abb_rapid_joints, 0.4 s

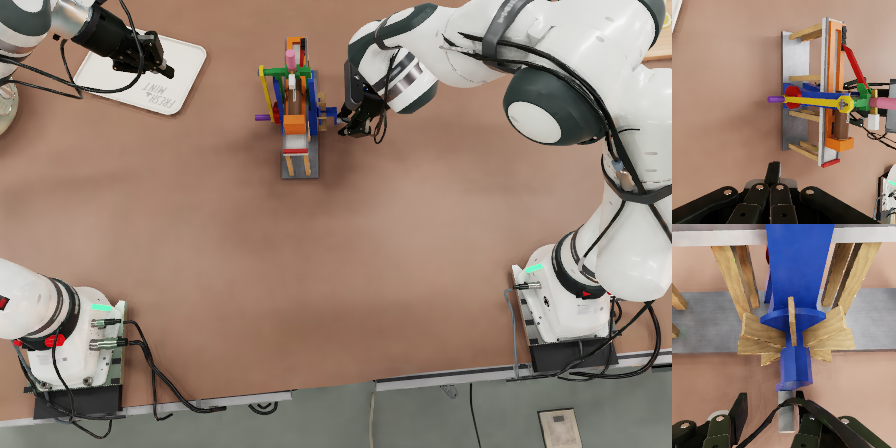R joints 57 29 -14 -124 94 152 -127, 417 -88 36, 4 57 -82, 100 -7 0, 44. L joints -25 -14 5 -140 -42 129 11, 418 256 286, -4 -57 -82, -6 -82 57, 0. Camera -210 -24 1088, 33 -2 -94, -9 -100 -1
T_ROB_R: MoveAbsJ [57.2,29.1,-14.2,-124.1,93.9,152.1,-126.9], vmax, fine, tool0;
T_ROB_R: g_MoveTo 44.5;
T_ROB_L: MoveAbsJ [-25.5,-13.8,5.4,-140.2,-42.3,128.7,10.8], vmax, fine, tool0;
T_ROB_L: g_MoveTo 0.0;

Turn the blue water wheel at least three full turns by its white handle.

T_ROB_R: MoveAbsJ [57.1,29.3,-14.8,-123.9,92.3,151.9,-125.6], vmax, fine, tool0;
T_ROB_R: g_MoveTo 44.4;
